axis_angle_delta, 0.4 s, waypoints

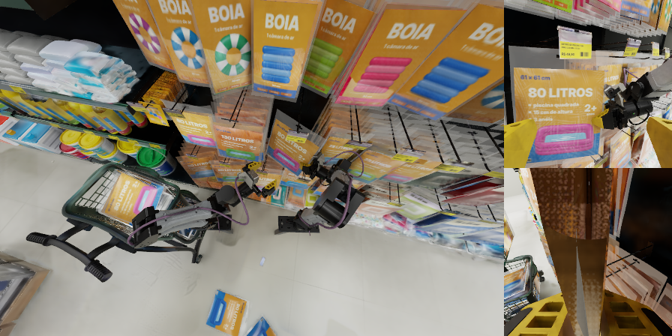R 293 -247 994, 62 75 -21, 75 -65 -11, 16. L 167 -43 1138, 60 -78 17, -80 -60 10, 94. Camera -90 7 1731, 43 2 -90, 3 -100 -1

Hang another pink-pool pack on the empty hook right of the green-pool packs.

right position: 0.9 -0.5 0.1; rotation: -0.80 -0.60 0.01 3.8; gripper: 0.0
left position: 0.0 0.0 0.0; gripper: 9.4
